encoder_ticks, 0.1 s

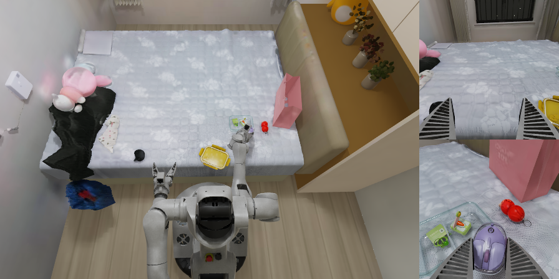R joints -40 15 2 -101 19 -53 -53, 636 -289 94, 60 -43 -67, -58 -82 0, 57. L joints 129 -4 -9 -163 -4 17 -5, 328 282 235, 92 5 -40, 3 -100 -4, 119. Camera -153 39 1501, 46 -2 -89, -2 -100 2
1592,2215,2069,895,2264,1444,1445,57,3510,2007,1940,198,2002,2245,1995,119

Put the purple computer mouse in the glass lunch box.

1676,2226,2091,1020,2237,1500,1452,53,3510,2007,1940,198,2002,2245,1995,119
